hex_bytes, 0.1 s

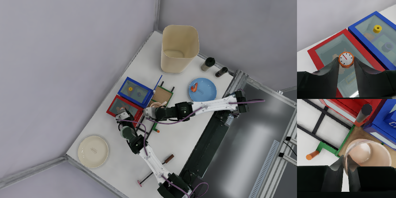R 44 862 53, -63 77 -4, -7 0 100, 5. L -158 836 85, -42 25 87, 90 -1 44, 31. Camera 986, 0 98 18, 100 0 0

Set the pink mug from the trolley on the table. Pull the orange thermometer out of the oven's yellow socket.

7BE8857937FD808803FFF8FD81F7A48007F0800FFF
